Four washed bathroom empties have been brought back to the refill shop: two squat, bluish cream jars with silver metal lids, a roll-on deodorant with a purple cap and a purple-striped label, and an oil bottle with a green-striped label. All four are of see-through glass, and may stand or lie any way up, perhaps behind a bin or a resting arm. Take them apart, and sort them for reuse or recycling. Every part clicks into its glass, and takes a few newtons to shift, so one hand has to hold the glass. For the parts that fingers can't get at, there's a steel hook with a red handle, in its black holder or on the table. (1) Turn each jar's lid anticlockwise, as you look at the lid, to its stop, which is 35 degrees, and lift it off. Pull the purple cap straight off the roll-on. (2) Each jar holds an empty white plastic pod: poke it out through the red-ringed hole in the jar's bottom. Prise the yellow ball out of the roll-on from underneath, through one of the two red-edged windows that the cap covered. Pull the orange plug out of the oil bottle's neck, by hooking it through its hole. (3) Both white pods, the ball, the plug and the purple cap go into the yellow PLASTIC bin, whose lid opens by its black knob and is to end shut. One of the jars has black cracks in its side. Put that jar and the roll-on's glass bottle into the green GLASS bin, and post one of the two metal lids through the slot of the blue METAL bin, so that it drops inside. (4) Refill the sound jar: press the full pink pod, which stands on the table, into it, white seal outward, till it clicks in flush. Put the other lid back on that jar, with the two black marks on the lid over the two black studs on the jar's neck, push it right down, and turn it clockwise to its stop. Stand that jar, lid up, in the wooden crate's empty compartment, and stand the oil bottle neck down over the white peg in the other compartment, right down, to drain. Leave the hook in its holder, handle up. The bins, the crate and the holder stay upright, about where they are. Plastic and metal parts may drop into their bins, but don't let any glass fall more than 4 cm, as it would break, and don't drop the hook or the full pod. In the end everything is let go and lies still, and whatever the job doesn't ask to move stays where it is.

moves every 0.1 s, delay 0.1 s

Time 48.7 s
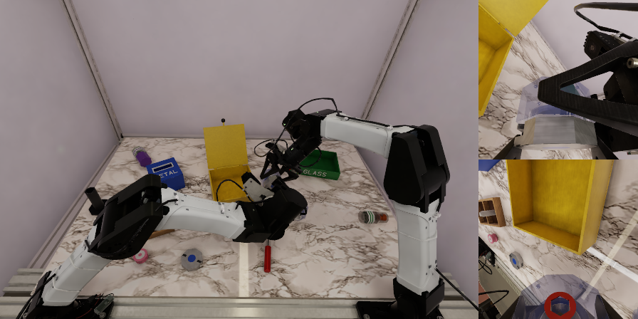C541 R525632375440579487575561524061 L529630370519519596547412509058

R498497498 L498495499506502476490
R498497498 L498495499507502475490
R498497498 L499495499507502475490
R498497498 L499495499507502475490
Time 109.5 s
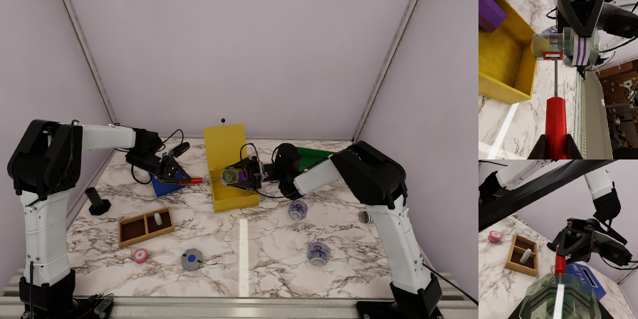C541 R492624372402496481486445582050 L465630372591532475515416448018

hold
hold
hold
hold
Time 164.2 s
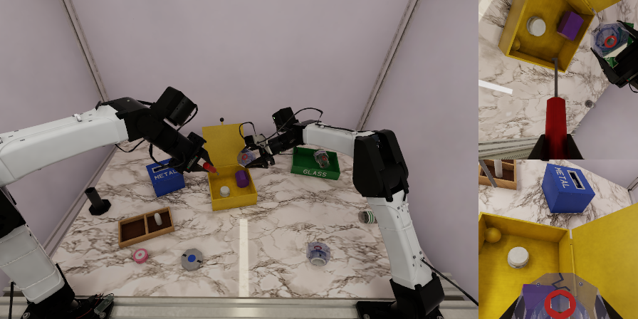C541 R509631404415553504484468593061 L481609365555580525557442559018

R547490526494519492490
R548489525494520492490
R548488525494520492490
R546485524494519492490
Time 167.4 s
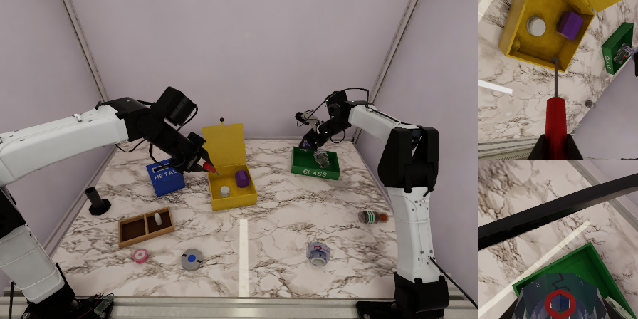C541 R567634430457581541565495576061 L481609365555580525557442559018

R507525508498504496490
R508525508498504496490
R507524506497503496490
R505517504498502497490
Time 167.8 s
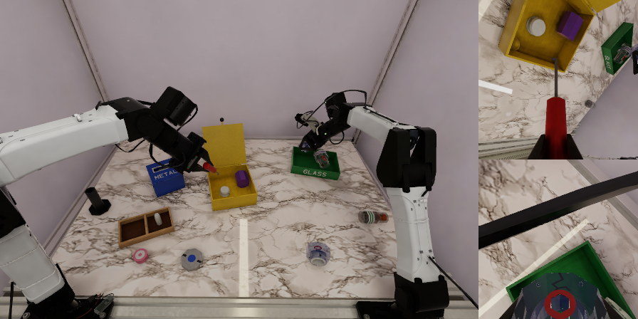C541 R568639432460582541566495575061 L481609365555580525557442559018

R503507502
R501495502
R500491501
R499491500
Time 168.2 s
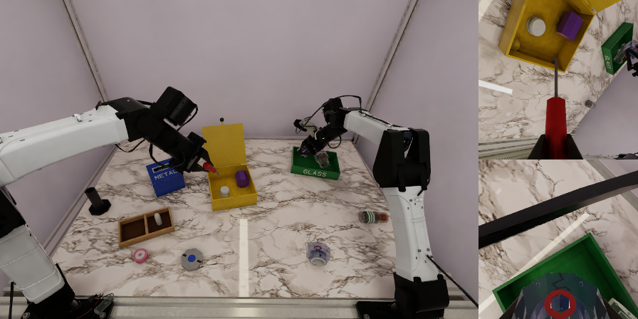C541 R569643432462584540567495574061 L481609365555580525557442559018

R499492500
R499492500
R499492500
R499492500
R499493500
R499493500
R499493500
R499493500
R499493500
R499493500
R500494500
R500495500
R500498500
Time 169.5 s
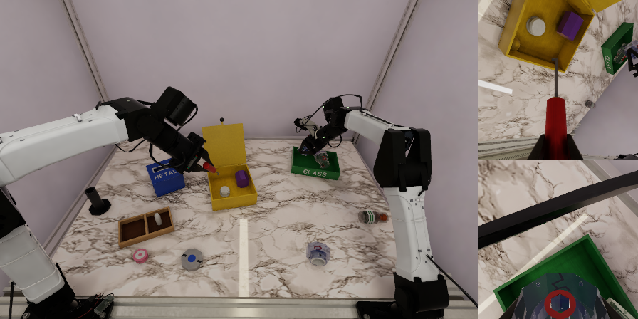C541 R569641432462583541567494574061 L481609365555580525557442559018

hold
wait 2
R501510498498500501490
R503518496496500500490
R502526495494500500490
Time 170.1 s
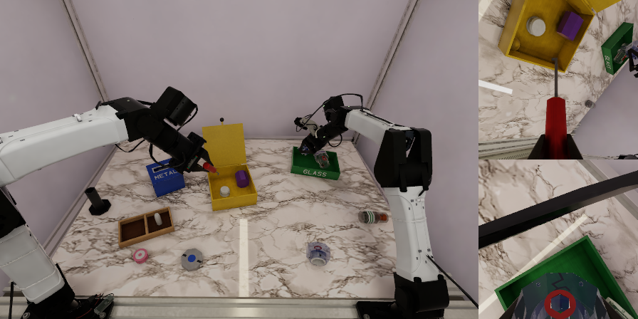C541 R569641432462583541567494574061 L481609365555580525557442559018

R501535495491500499490
R501541498491500499490
R501547501490500499490
R501548501490500499490
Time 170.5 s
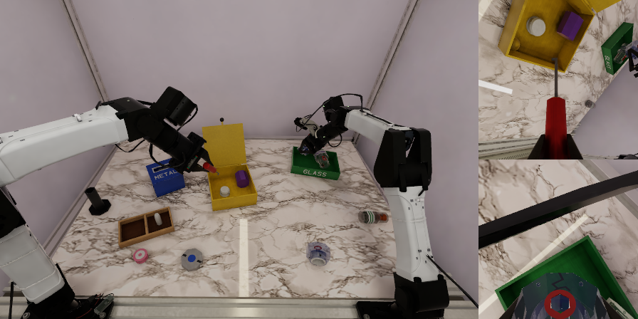C541 R569642433462583541567494574061 L481609365555580525557442559018

R501547499491500499490
R502543494491500499490
R501539493492500499490
R501537493492500499490
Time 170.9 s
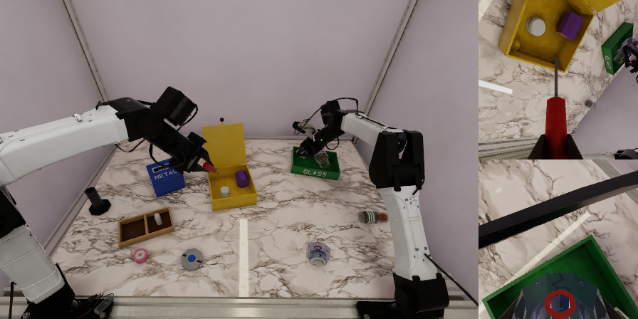C541 R569646434462584539567496574061 L481609365555580525557442559018

R502537493492500499490
R502537493492500499490
R502537493492500499490
R502537493492500499490
R502537493492500499490
R501535493493500499515
R502527494494500499515
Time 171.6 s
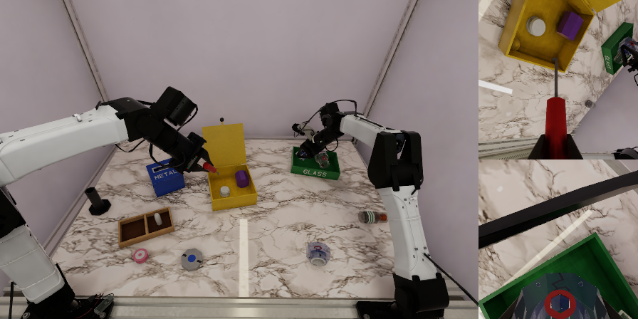C541 R569654432462586534567499575067 L481609365555580525557442559018

R501513497497500499514
R501503500
hold
hold
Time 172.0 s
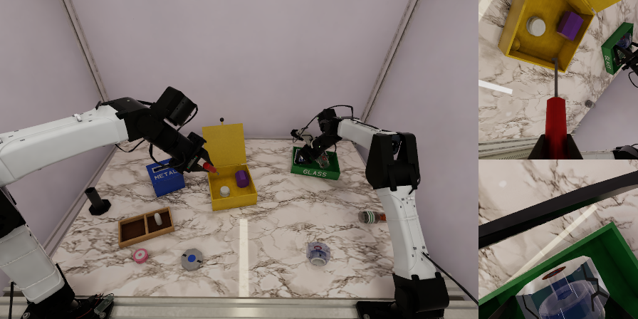C541 R569655432462586533567500575074 L481609365555580525557442559018

R508491492498500499500
R514480484497500499500
R519467483498500499500
R522454482500501499500
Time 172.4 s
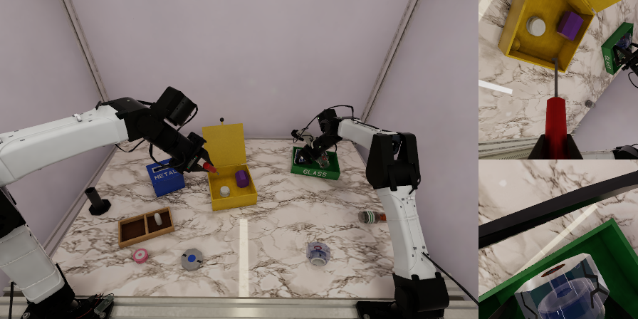C541 R572655430463588531568502574074 L481609365555580525557442559018

R522443477501497496510
R520438471501492493510
R520447460498488489507
R522457453496486486500
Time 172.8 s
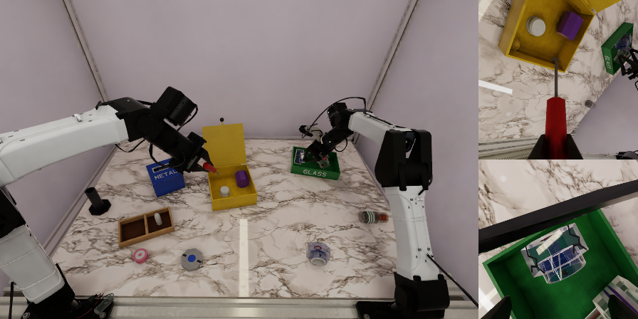C541 R577644424465589529564500577084 L481609365555580525557442559018

R522466455496488486500
R524472451496487485500
R525478447495487484500
R524483449495488485500
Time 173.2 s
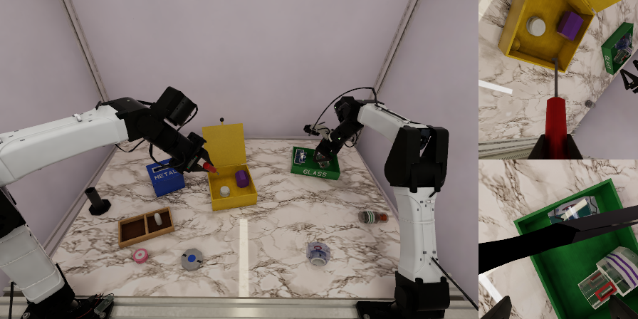C541 R581639415471593522555497583084 L481609365555580525557442559018

R524484449495487484500
R525485448496487484500
R524487450496488484500
R524488448496487484500
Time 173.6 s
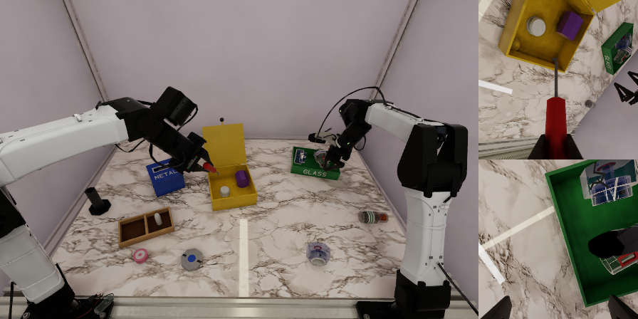C541 R586638402480597515545495589084 L481609365555580525557442559018

R524488449496486483500
R523490451496487484500
R523491450495487484500
R524493449495486484500
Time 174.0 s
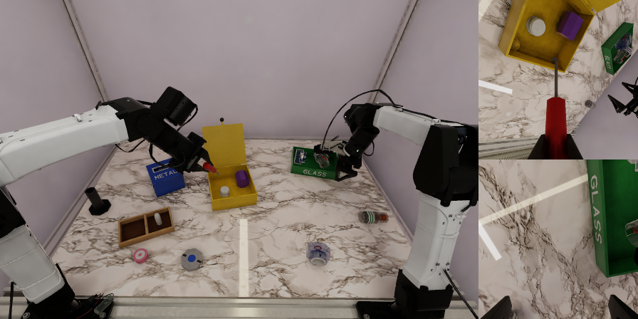C541 R592638389492599510533493594084 L481609365555580525557442559018

R522494451495487485500
R523496450495486484500
R524498451495486483500
R522499455495487484500
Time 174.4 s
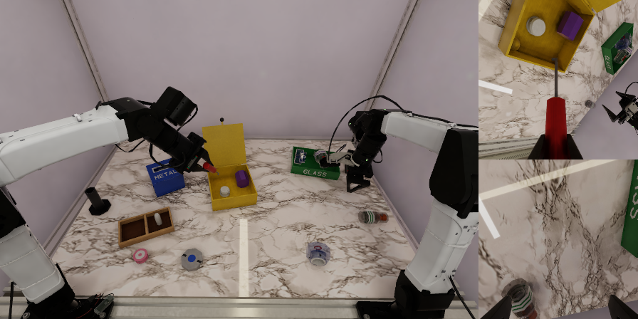C541 R597639378501600505523495597084 L481609365555580525557442559018

R522502460496487484500
R521503467497487485500
R520505469497488485500
R517503474497489487500
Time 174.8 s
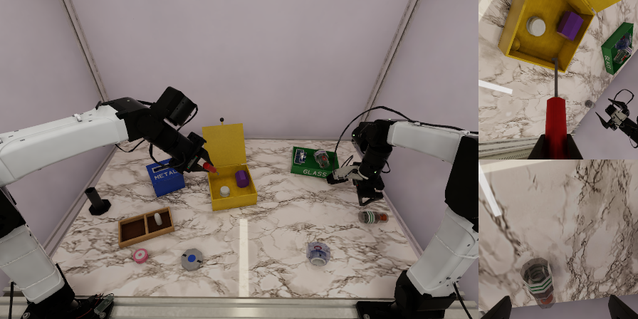C541 R602642367511599501514498599084 L481609365555580525557442559018

R514503481498490489500
R512503485499491490500
R510503487499492491500
R509502488499493492500
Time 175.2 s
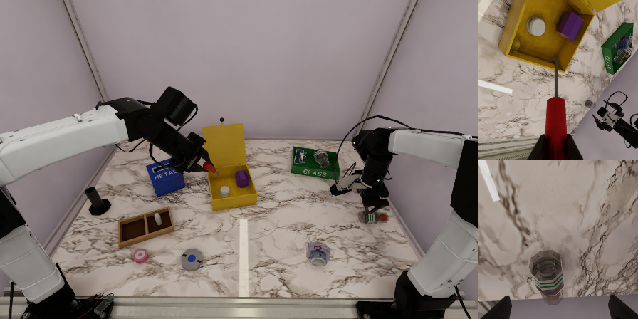C541 R605645364518598500507499600084 L481609365555580525557442559018

R508501490499494492500
R508501490499494492500
R508501489499494492500
R507500489498494493500
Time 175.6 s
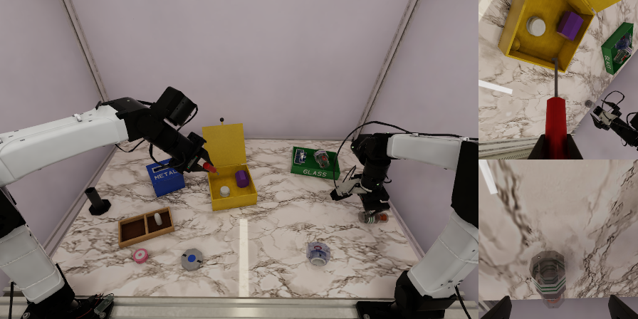C541 R606648363521598500504499600084 L481609365555580525557442559018

R506497489499495494500
R505495491499496495500
R505494491499497495500
R504494491499497495500
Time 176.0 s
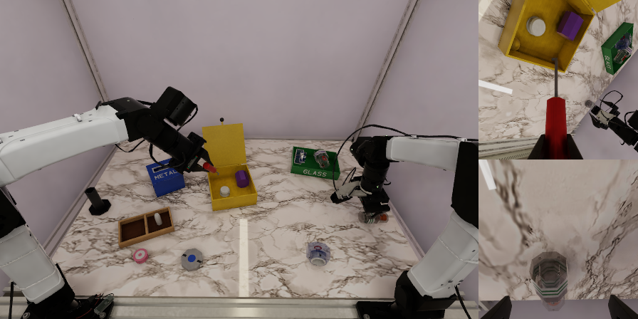C541 R606648363522597501503499600084 L481609365555580525557442559018

R504494490499497495500
R504494490498497496500
R504494491498498496500
R504495494499499497500
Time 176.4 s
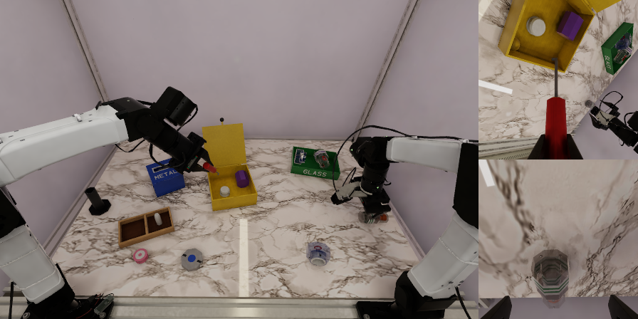C541 R607647363524597502501498600084 L481609365555580525557442559018

R502498494
R501500494
R500501495
R500501497
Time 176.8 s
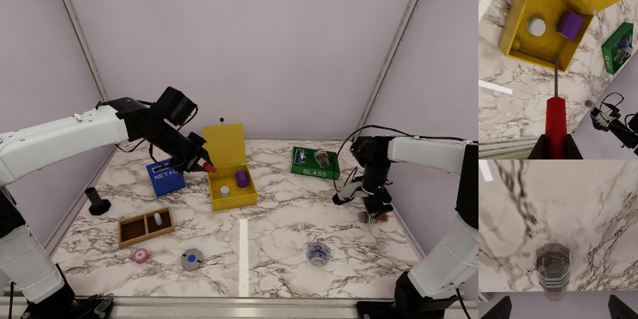C541 R607647361527596501500499600084 L481609365555580525557442559018

hold
hold
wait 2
R502508504502499501500 L500494498502505500490
R504516508504498501500 L500487495505509501490
